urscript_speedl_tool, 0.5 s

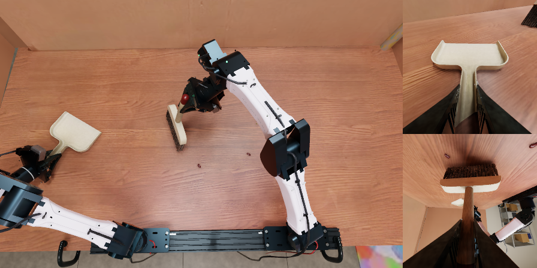R -55 717 366, -70 68 -20, 26 -2 -97, 20. L -520 883 263, 44 48 76, 87 0 -50, 26. Camera 897, 0 93 36, 100 0 0

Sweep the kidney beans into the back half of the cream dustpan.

speedl(in_tool([0.102, -0.034, -0.100, 0.24, 0.08, 0.27]), a=5) # right
rq_move(255) # right
speedl(in_tool([0.000, 0.000, 0.000, 0.00, 0.00, 0.00]), a=5) # left
rq_move(255) # left
